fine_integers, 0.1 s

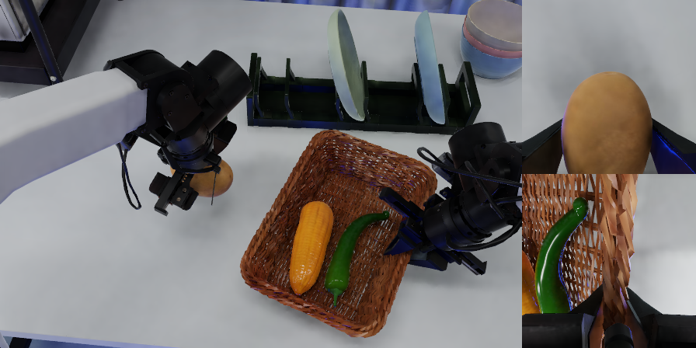R 244 -170 77, 4 48 -87, -33 -82 -47, 9. L 320 106 120, 32 3 -95, 89 -37 28, 60. Camera -111 -32 711, 59 7 -80, 11 -99 -1
24374,-17001,7716,-25965,4568,600,881,32041,10638,11970,24456,16666,4261,6036

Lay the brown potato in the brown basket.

24359,-17024,7701,-25979,4576,605,0,31939,10221,12679,24528,16258,4256,2026
